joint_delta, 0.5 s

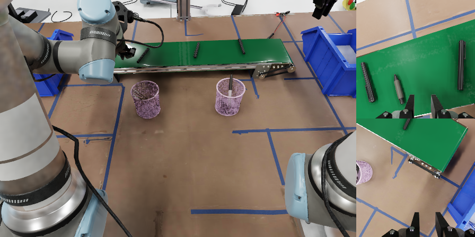R joints 75 -96 103 -100 -87 -45, 480 -355 294, 4 2 -100, 51 -86 0, 23. L joints -94 -105 -129 -1 98 14, 567 234 120, 57 9 -81, -19 -95 -24, 23. Camera -123 23 614, 63 1 -78, -1 -100 -3

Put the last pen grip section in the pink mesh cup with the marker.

R500500500500500500499 L544405444783493302499
